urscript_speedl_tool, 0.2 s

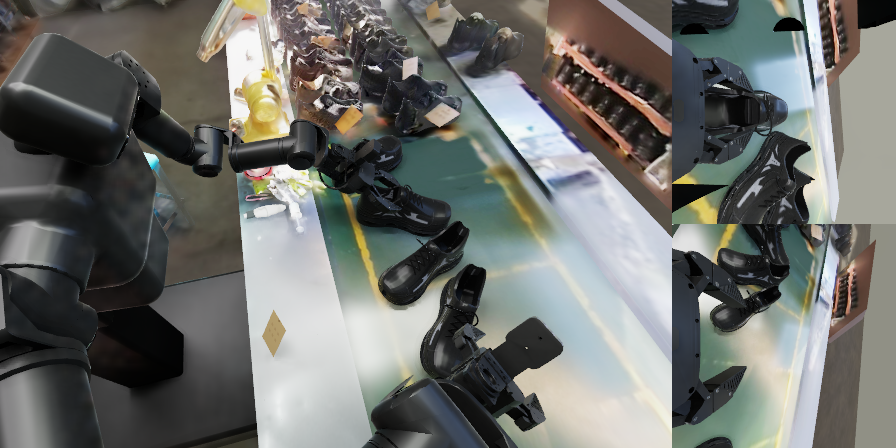R 295 631 140, 58 74 34, 51 0 -86, 107. L 190 805 653, 81 58 -12, -15 0 -99, 76. Camera 864, 0 82 57, 100 0 0

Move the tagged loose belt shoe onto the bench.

speedl(in_tool([0.000, 0.000, 0.000, 0.00, 0.00, 0.00]), a=5) # right
rq_move(0) # right
speedl(in_tool([-0.004, 0.001, 0.001, -0.01, -0.01, 0.00]), a=5) # left
rq_move(173) # left
